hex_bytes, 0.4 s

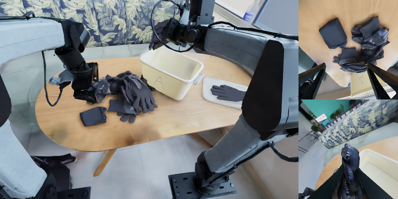R 85 253 596, -45 35 82, 84 47 26, 21. L -175 411 409, 20 97 16, -13 -14 98, 98. Camera 544, 6 74 67, 100 -8 0

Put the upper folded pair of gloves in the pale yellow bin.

8179AF8037EF59F589FFF9796F29A78DB95C62E000
